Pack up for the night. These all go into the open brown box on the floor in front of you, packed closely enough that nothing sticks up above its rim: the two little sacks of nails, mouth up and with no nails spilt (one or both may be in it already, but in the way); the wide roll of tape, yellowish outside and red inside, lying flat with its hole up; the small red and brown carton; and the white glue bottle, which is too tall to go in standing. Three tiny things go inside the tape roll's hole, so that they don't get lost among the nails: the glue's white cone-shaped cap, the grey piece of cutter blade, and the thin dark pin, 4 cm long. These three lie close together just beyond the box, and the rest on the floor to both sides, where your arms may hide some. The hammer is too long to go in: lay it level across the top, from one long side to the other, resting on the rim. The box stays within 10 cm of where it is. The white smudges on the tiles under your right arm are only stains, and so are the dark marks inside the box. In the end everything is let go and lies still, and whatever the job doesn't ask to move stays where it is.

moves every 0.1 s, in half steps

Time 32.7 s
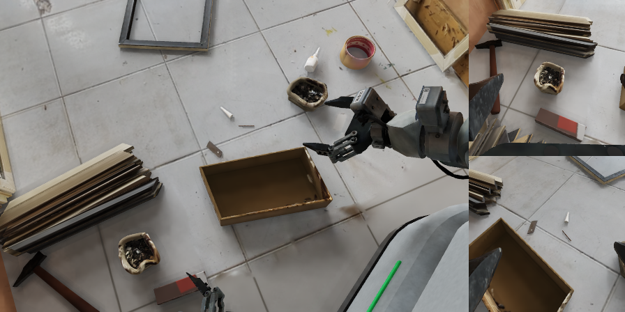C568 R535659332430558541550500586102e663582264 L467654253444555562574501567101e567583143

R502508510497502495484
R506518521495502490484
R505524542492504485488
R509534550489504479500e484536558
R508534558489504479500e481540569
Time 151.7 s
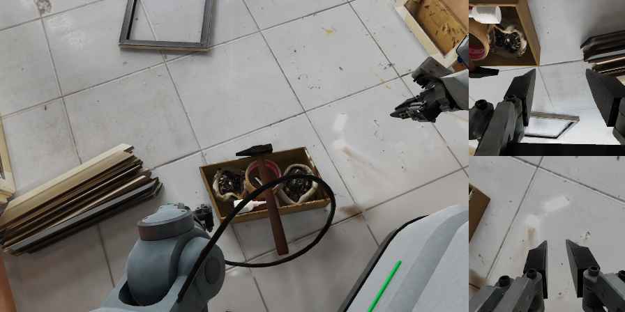C568 R584674346468590529566499575019e650530353 L475669290492590543402500481047e449558185

done
